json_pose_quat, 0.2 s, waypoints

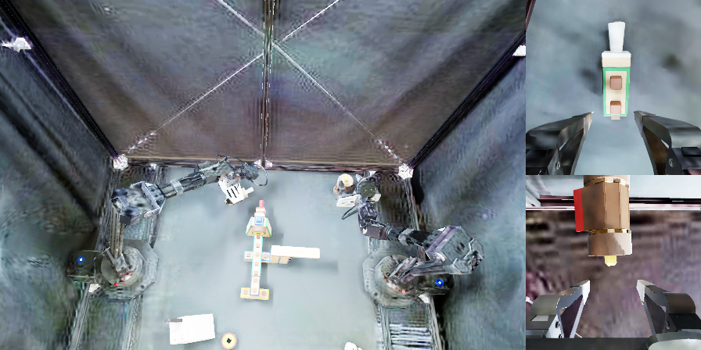R 316 -315 146, 96 18 -21, -17 98 5, 60. L 278 128 53, 0 2 -100, -87 -50 -1, 47. Camera -220 6 1246, 44 0 -90, 3 -100 2
{"right": {"position": [0.316, -0.315, 0.146], "rotation": [0.626, -0.052, 0.775, 0.071], "gripper": 0.060}, "left": {"position": [0.278, 0.128, 0.053], "rotation": [0.009, -0.866, 0.500, 0.007], "gripper": 0.047}}

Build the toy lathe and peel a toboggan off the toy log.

{"right": {"position": [0.277, -0.321, 0.117], "rotation": [0.632, -0.055, 0.770, 0.062], "gripper": 0.061}, "left": {"position": [0.278, 0.124, 0.062], "rotation": [0.002, -0.866, 0.499, -0.002], "gripper": 0.048}}
